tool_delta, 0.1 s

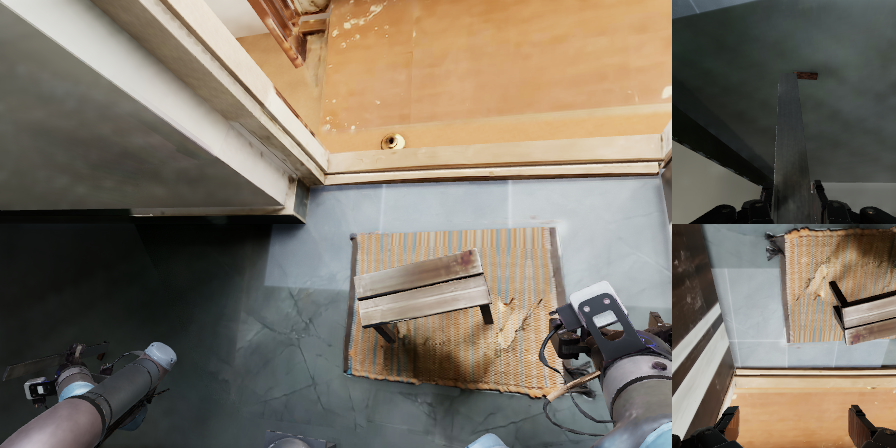R 134 693 65, 5 87 49, -99 -1 11, 88. L -1139 977 21, -81 51 31, -34 4 -94, 34. Camera 1380, -32 90 30, 94 34 0

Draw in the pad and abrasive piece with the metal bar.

L541442407498533490466
